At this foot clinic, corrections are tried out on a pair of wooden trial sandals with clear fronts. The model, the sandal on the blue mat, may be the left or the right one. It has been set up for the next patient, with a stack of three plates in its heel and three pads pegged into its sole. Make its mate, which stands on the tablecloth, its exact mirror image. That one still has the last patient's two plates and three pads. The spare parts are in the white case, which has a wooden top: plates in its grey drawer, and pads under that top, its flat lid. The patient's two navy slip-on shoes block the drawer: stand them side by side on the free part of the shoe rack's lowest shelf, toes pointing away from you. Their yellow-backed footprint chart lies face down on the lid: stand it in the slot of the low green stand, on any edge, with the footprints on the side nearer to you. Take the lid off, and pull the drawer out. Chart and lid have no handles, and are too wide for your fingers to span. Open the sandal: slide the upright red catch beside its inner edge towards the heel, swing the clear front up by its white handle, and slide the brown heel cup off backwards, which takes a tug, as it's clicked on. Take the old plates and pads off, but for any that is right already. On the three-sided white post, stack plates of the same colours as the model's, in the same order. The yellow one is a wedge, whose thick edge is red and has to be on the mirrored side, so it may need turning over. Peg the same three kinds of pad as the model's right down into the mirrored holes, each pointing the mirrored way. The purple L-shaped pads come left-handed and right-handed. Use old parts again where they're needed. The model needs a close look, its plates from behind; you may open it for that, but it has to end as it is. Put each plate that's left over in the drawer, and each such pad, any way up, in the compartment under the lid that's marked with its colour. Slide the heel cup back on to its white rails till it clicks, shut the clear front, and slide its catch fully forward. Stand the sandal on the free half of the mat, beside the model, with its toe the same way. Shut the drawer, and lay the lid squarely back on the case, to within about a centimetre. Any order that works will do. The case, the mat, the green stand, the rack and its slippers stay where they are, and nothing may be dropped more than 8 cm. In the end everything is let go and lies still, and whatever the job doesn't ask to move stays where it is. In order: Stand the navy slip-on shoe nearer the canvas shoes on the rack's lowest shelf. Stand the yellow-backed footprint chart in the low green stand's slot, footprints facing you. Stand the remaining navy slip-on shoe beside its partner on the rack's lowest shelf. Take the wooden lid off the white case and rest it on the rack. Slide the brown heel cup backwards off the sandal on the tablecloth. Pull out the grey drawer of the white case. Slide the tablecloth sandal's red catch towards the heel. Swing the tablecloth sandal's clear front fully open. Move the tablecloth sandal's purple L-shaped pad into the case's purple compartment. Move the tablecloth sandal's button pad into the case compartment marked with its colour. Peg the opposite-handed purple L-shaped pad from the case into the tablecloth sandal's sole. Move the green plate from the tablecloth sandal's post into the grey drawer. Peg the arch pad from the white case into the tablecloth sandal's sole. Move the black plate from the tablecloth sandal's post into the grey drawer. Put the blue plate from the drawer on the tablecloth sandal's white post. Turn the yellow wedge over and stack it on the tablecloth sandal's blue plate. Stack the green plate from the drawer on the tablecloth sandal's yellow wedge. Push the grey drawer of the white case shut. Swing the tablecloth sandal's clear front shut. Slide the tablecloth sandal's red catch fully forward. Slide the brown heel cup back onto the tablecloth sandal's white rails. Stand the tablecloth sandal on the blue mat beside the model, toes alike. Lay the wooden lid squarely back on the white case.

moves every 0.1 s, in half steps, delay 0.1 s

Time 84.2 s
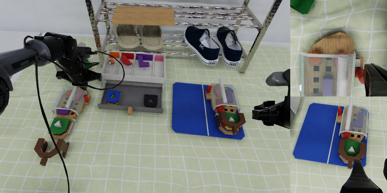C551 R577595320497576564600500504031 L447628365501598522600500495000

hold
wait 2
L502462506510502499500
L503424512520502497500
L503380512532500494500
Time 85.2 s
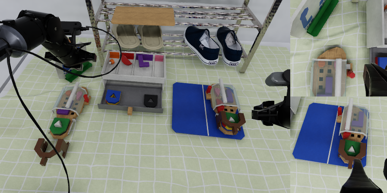C551 R577596320497577564600500504031 L447602366505590544600498494000

L467364442546504497530
L451430421536504502520
L443486411526502506500
L458568438498502508500
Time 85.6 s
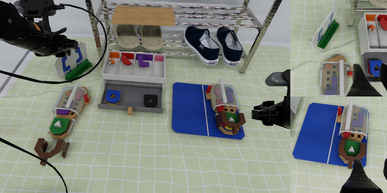C551 R577596320497577564600500504031 L441583354507577564600498491029

L474620471478502507500
L489650491462500506500
L494662496456500505500
L496648492458500502500
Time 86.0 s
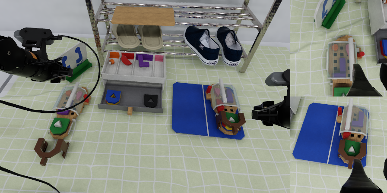C551 R577596320497577564600500504031 L437600347505585553600501490029

L495628488462500504500
L496578492478498501500
L498538498490498501500
L498516502
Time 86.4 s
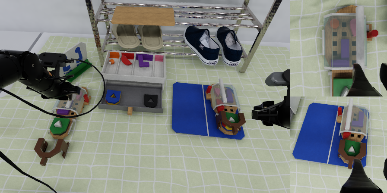C551 R577596320497577564600500504031 L437618345503593536599500490029

L498510506
L498510506
L498510504
L498506504
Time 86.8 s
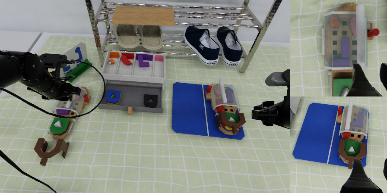C551 R577596320497577564600500504031 L437619345503594535599500490029

L498504502
hold
hold
hold
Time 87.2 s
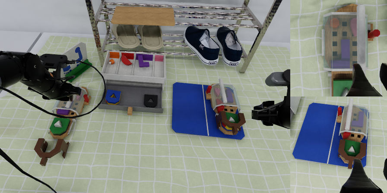C551 R577596320497577564600500504031 L437619345503593535600500490029

hold
L496522508
L497542516
L497548520498500502500
L499544518
L501524512
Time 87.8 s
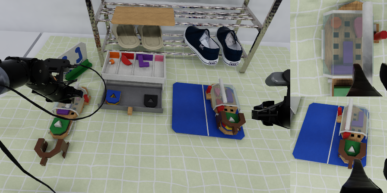C551 R577596320497577564600500504031 L436626347503594534600500491029

L500508506
hold
hold
hold
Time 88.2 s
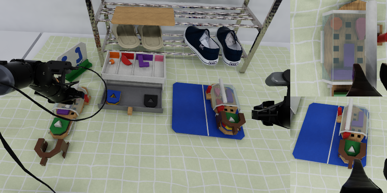C551 R577596320497577564600500504031 L436628348503594534600500491029

L502498502502502502486
L502498502502502502486
L502498502502502502492
hold
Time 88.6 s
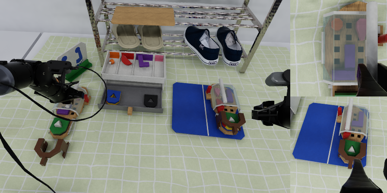C551 R577596320497577564600500504031 L436628349502594535600501491016

L486484501508502492500
L470470502511500481500
L456462503514500473500
L448460503516498469500
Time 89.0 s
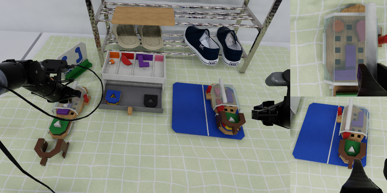C551 R577596320497577564600500504031 L434626349508592538599495491016

L444466501516500469500
L444472499514500467500
L444482499514500467500
L444490499514500467500
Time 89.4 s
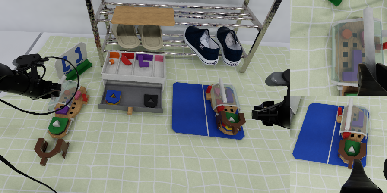C551 R577596320497577564600500504031 L424620350523585547597478492016

L448500501514500465500
L452504501514500463500
L454508503516500463500
L456510505518498463500
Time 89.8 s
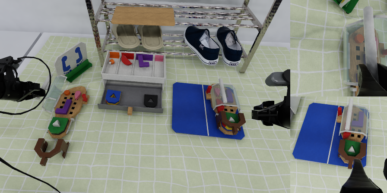C551 R577596320497577564600500504031 L413621349535577554592462494015

L458514508518498463500
L459516510520496463500
L465516510520496467500
L471516512518496469500
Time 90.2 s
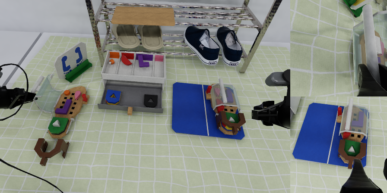C551 R577596320497577564600500504031 L404627349546565560584445495015

L479514511518498473500
L485512511517498475500
L486510509517498477500
L489510511517496477500
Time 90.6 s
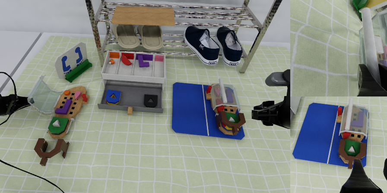C551 R577596320497577564600500504031 L399633349552556565575434496015

L495498510515498483500
L501488510513500489500
L504480508512502495500
L504478508510504495500
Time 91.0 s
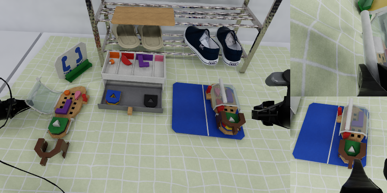C551 R577596320497577564600500504031 L397636350553551568571430497015

L504478508510504495500
L504478508510502495500
L504482508508502496500
L502488506506502498500
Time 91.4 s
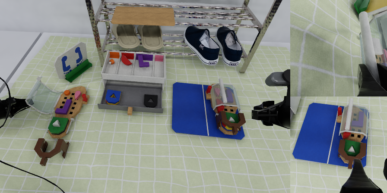C551 R577596320497577564600500504031 L398635350555548568570429494015

L500494504
hold
hold
hold
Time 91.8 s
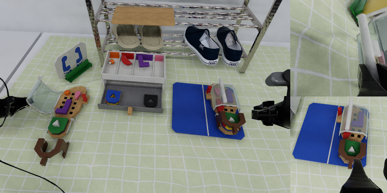C551 R577596320497577564600500504031 L398634351556546569569428492015

L500502500500500500508
L498502500500500500508
L498502500500500500505
hold
L485488483
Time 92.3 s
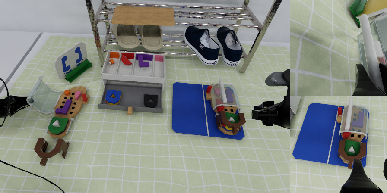C551 R577596320497577564600500504031 L398634351556546569569429492022

L472474466500500502500
L468430472509498516500
L473392484518500529500
L486362495526502541500
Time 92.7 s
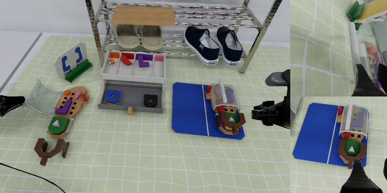C551 R577596320497577564600500504031 L393627348553545572572432490023

L496350498529502544500
L522368499525514551500
L544388497519526557500
L564426496511540559540
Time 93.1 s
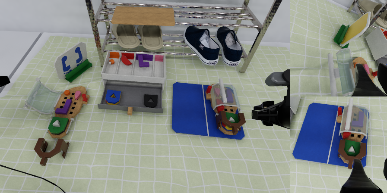C551 R577596320497577564600500504031 L393603348544545578586455477023

L574454498506546562540
L574478496501550560540
L570490496499550560522
L562498494497550560509
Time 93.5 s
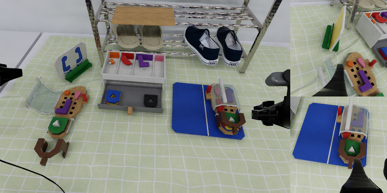C551 R577596320497577564600500504031 L405594349548556568586485451073

L556502495499548560500
L548504495499548560500
L542506498501550560500
L534504500504550562500
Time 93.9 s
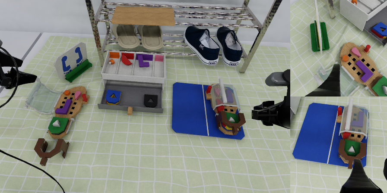C551 R577596320497577564600500504031 L415594348546571553568510427077

L530504502504548562500
L526504504505548560500
L523504509505548560500
L517512517503550560500
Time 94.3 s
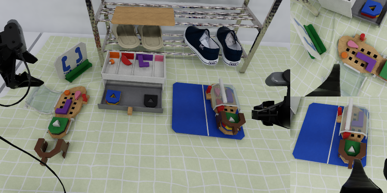C551 R577596320497577564600500504031 L422595348536584541536528411077

L515522523501550560500
L512566527489546549500
L508602530478540539500
L501636518465526522500
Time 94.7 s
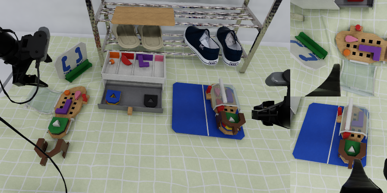C551 R577596320497577564600500504031 L426600352522593529499530405077

L496652506461514510500
L496636496462504502500
L497620488466502500500
L498574492480500501500
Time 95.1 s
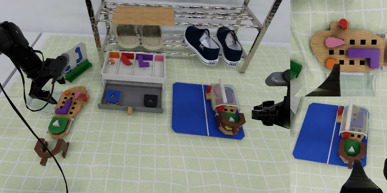C551 R577596320497577564600500504031 L427623352520598505490507401077

L498536496492500504500
L498512498
L498506500
L496506500
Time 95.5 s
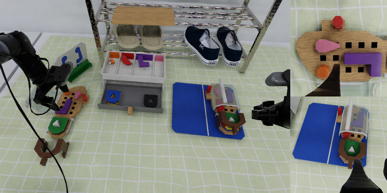C551 R577596320497577564600500504031 L427630352521598499490501401077

L496504500
L496504502
L498502504
L498500504
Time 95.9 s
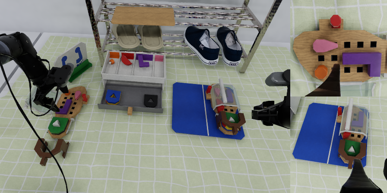C551 R577596320497577564600500504031 L427630351519598498489500401077

hold
hold
hold
L506518502500500498500
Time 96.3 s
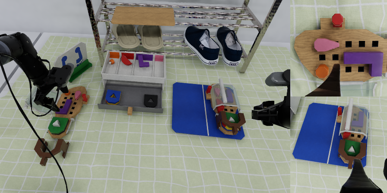C551 R577596320497577564600500504031 L426631351519598499490501401077

L514538501498498496500
L512546501
L512550501
L508534502
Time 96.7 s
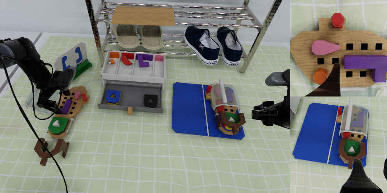C551 R577596320497577564600500504031 L427635351518598499490500400077

L508520502
L506510502
L508508502
L508508500
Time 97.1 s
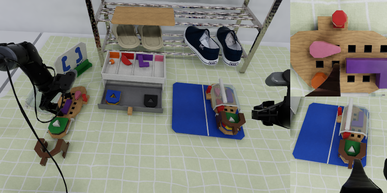C551 R577596320497577564600500504031 L427638352518598499491500400077

L506508500
L506506500
L504502500
hold
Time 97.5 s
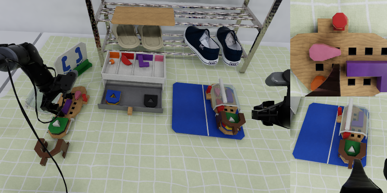C551 R577596320497577564600500504031 L428638352520598498491500400077

hold
hold
L500500500500500498460
L500500500500500498460
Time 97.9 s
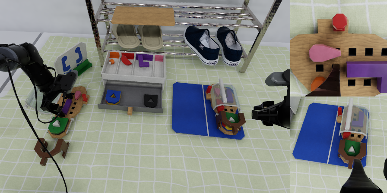C551 R577596320497577564600500504031 L428638352520598498491500400070

L498500500500500500460
L498500500500500500460
L498500500500500500460
L498500500500500500460
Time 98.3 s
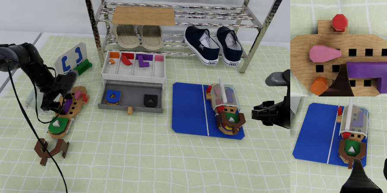C551 R577596320497577564600500504031 L428639352520598498491500400061

L498478500
L500456498
L507422510504490504490
L513392523510480507490
L529386542517462511490
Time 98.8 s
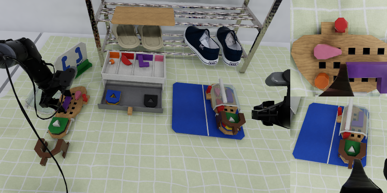C551 R577596320497577564600500504031 L429632353520598499493501400061

L541394552521452515490
L551418557519444513490
L555434559517440509490
L560446561518436503490
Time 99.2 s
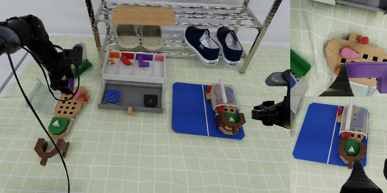C551 R577596320497577564600500504031 L437618361512599512517510402061

L564454562518436501490
L570462562518436497490
L574462562520436493490
L580462559523438489490
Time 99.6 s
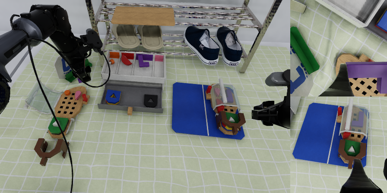C551 R577596320497577564600500504031 L449612369505597522549517414061

L583460557525438485490
L591460553525438481490
L595460549525440477490
L601462542524440473490
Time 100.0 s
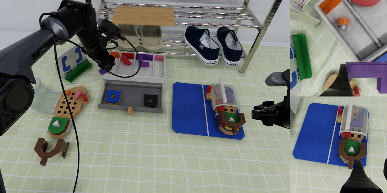C551 R577596320497577564600500504031 L465609376503594533576519438061

L602462538526442470490
L608468532524444467490
L612474528524444465490
L605500520518448467490
